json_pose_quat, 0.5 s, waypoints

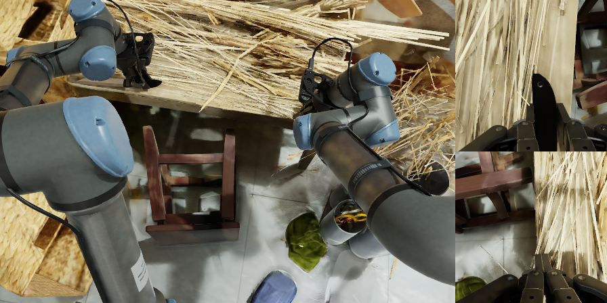R 669 -53 14, -1 43 -90, 100 1 0, 1. L 688 396 20, 3 -26 -97, -99 -11 0, 25. Camera 136 35 1010, 36 8 -93, 21 -98 0
{"right": {"position": [0.669, -0.053, 0.014], "rotation": [0.156, -0.686, -0.694, -0.153], "gripper": 0.001}, "left": {"position": [0.688, 0.396, 0.020], "rotation": [0.088, 0.739, -0.660, 0.098], "gripper": 0.025}}

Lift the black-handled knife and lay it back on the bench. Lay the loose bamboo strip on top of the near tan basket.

{"right": {"position": [0.670, -0.059, 0.021], "gripper": 0.000}, "left": {"position": [0.683, 0.395, 0.029], "gripper": 0.000}}
